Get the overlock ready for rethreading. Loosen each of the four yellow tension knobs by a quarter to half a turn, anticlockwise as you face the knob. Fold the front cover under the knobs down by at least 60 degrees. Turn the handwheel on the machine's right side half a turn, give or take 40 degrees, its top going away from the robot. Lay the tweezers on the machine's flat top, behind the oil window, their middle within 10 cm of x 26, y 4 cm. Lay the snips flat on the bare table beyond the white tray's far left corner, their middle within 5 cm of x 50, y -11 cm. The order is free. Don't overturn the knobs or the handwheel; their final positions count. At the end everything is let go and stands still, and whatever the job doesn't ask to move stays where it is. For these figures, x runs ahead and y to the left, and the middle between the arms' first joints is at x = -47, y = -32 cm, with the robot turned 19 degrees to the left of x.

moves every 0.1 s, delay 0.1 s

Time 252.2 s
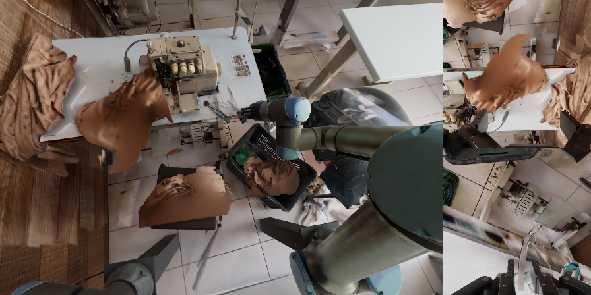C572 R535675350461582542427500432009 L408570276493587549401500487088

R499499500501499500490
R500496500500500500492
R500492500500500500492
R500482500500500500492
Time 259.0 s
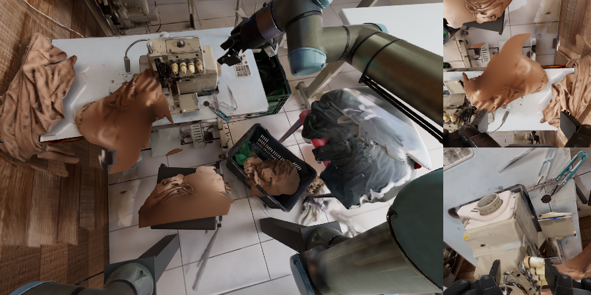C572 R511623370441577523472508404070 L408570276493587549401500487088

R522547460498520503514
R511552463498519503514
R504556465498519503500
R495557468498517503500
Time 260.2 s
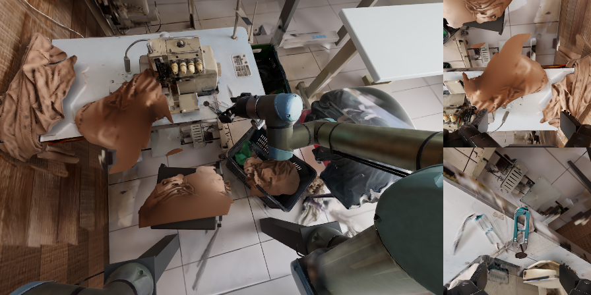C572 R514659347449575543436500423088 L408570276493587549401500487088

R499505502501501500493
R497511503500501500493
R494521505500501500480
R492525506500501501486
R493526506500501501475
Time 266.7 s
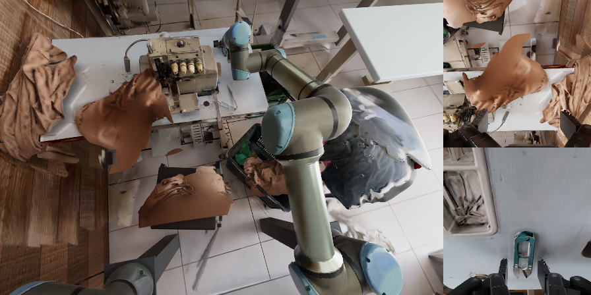C572 R518672446488574566402500483040 L408570276493587549401500487088

R512488465511500502500
R517492461511499502500
R523494456508499502500
R525492454505500501500
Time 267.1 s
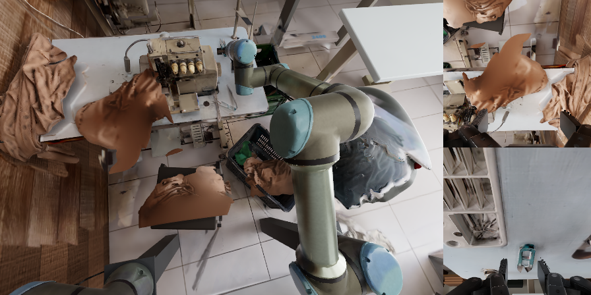C572 R523669432486564575402500482040 L408570276493587549401500487088

R522487448
R518484443
R511480439501497497500
R505477439502493495500
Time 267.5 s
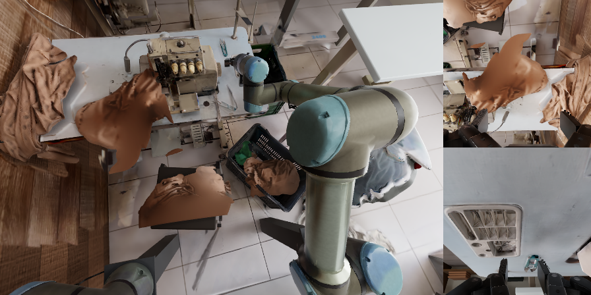C572 R530664409486563576402502481040 L408570276493587549401500487088

R496478451503480484489
R490479463504469476489
R486482473506460469481
R487482473506459468491
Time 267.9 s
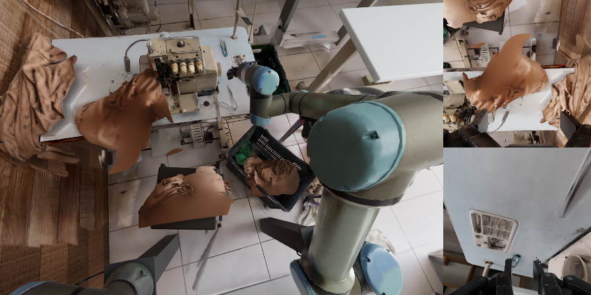C572 R527657397478565573416526452028 L408570276493587549401500487088

R484483477506458468483
R482482481506459467491
R478484490506459468484
R475483496506459467492
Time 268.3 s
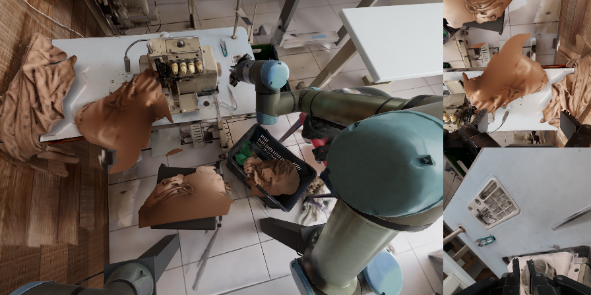C572 R520651390469572562475557422007 L408570276493587549401500487088

R475488502505465473489
R477492503504472479500
R483502505502486490500
R485508505500494495500
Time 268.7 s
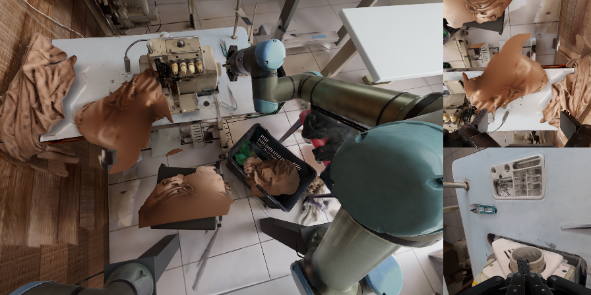C572 R513649391469577556514562423000 L408570276493587549401500487088

R491510504
R493506503
R497504501
R498502501
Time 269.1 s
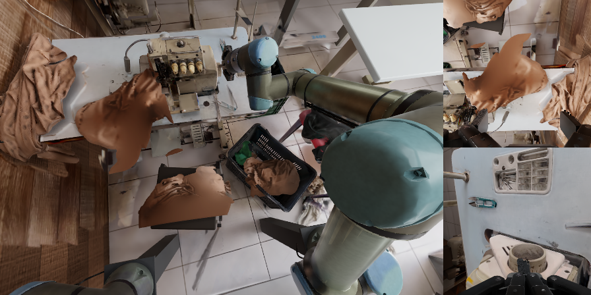C572 R511651392469577556514561422000 L408570276493587549401500487088

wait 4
R498503501
R497506502
R497506502
R499505501
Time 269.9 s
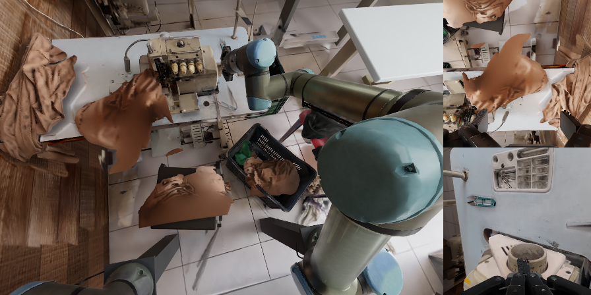C572 R510653393469577555514561422000 L408570276493587549401500487088

R500503501
R500504500
R500504500
R500505500
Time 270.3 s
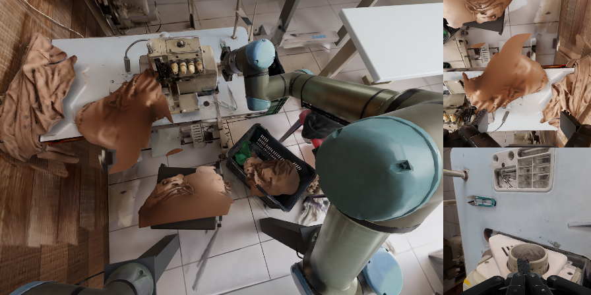C572 R510653393469577556514562423000 L408570276493587549401500487088

R500505501
R500504502
R500505503
R499506503
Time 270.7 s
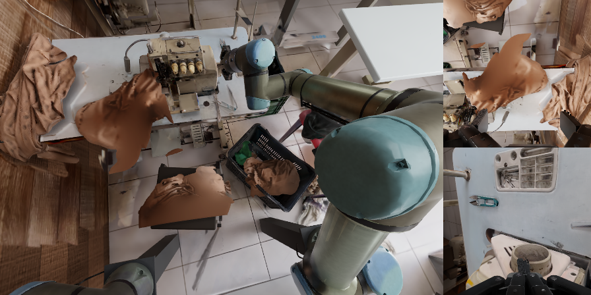C572 R510652395469576556514562423000 L408570276493587549401500487088

R499506504
R499507504
R499509505
R499510505
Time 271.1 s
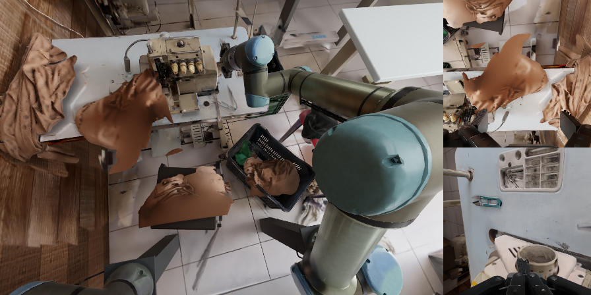C572 R509652398469576557514563424000 L408570276493587549401500487088

R499511505
R499512505
R499512505
R499512506
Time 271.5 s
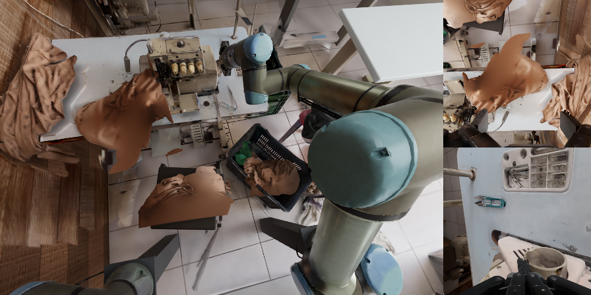C572 R509653401469576557514563424000 L408570276493587549401500487088

R499512506
R499513506
R499511503
R500508501
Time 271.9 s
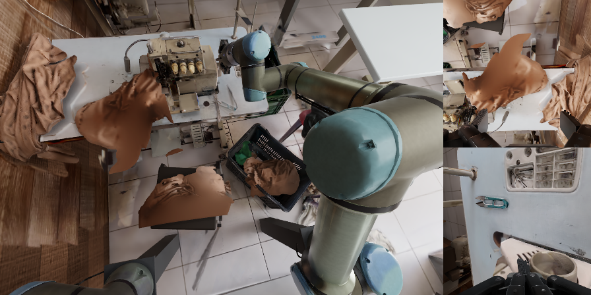C572 R508654404469576557514563423000 L408570276493587549401500487088

R500502502
R499497504
R500491499
R502485493
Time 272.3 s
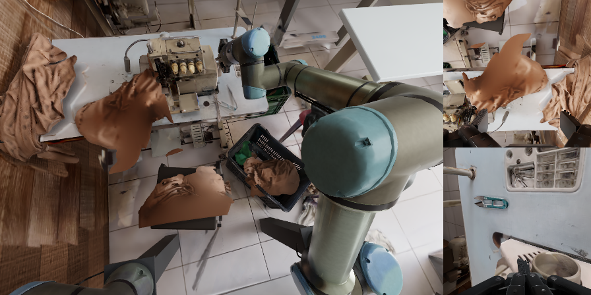C572 R508653405469577555514561422000 L408570276493587549401500487088

R504486482
R505488476
R505496473
R505500475
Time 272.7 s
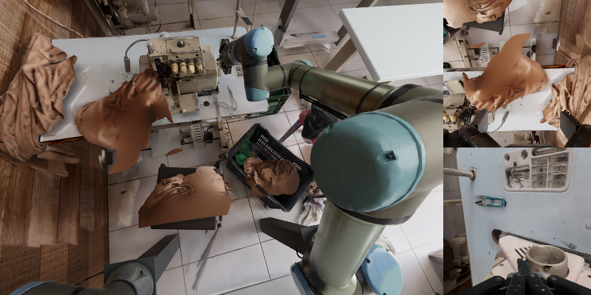C572 R510650396469577555514561422000 L408570276493587549401500487088

R503506483
R502506488
R501505497
R500505500
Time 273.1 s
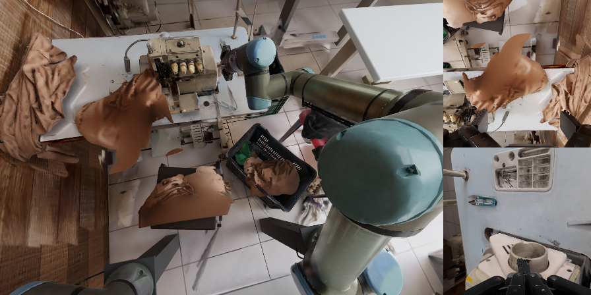C572 R510652392469577555514561422000 L408570276493587549401500487088

R500503503
R500505502
R500504501
R500503501
